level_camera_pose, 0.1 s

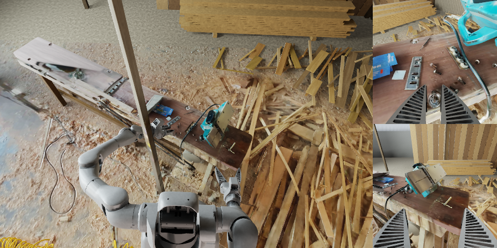R 253 1194 487, 4 39 92, 100 0 -4, 119. L -89 1325 833, 58 65 49, 65 0 -76, 29. Camera 1346, 1 83 55, 100 -2 0
R563798372504539592600500496119 L478831458558565549565500424029

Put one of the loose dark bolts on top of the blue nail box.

L478832458558565549565500424029
